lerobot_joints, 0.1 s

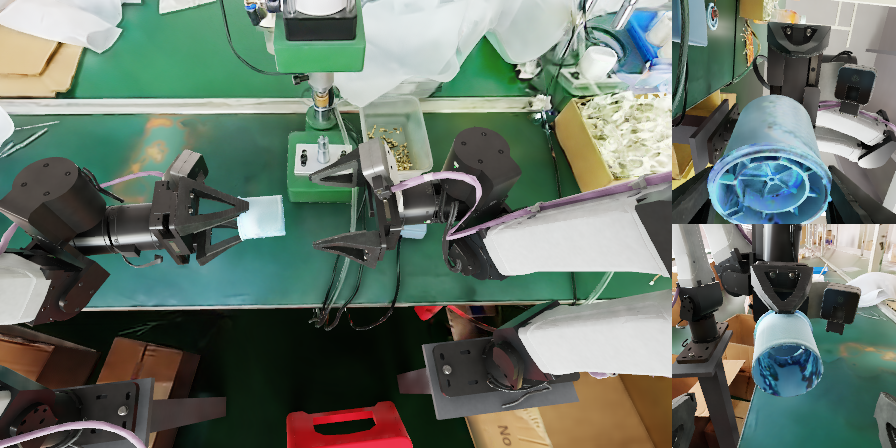R joints 22 84 14 67 -67 -1, 197 -66 184, 3 100 -3, 100 -3 -3, 90. L joints -28 87 18 62 61 -88, 197 36 176, 1 -100 -6, 8 -6 99, 52. Camera -9 -54 580, 42 -6 -90, -11 -99 2
{"right_j1.pos": 21.7, "right_j2.pos": 84.1, "right_j3.pos": 13.9, "right_j4.pos": 66.8, "right_j5.pos": -66.7, "right_j6.pos": -1.4, "right_grip.pos": 100, "left_j1.pos": -28.4, "left_j2.pos": 86.9, "left_j3.pos": 17.7, "left_j4.pos": 62.3, "left_j5.pos": 60.8, "left_j6.pos": -88.5, "left_grip.pos": 58}

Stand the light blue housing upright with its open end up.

{"right_j1.pos": 22.0, "right_j2.pos": 84.4, "right_j3.pos": 14.9, "right_j4.pos": 68.5, "right_j5.pos": -67.4, "right_j6.pos": -0.2, "right_grip.pos": 100, "left_j1.pos": -28.7, "left_j2.pos": 86.9, "left_j3.pos": 17.5, "left_j4.pos": 68.7, "left_j5.pos": 61.0, "left_j6.pos": -90.2, "left_grip.pos": 54}
